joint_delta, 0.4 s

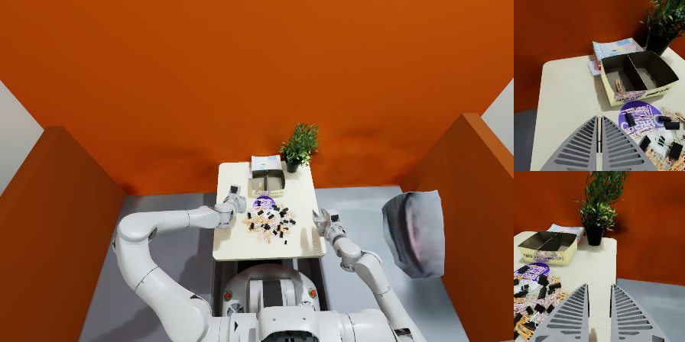R joints -89 -38 9 -144 65 -57 -35, 534 -229 128, 84 11 -53, 14 -99 1, 35. L joints -41 51 138 -118 -120 0 38, 635 136 106, 67 -17 -72, -24 -97 1, 4. Camera -81 60 1238, 62 0 -79, -2 -100 -1

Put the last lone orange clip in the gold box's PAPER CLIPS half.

R500500500500500500500501 L552363421630395502537496
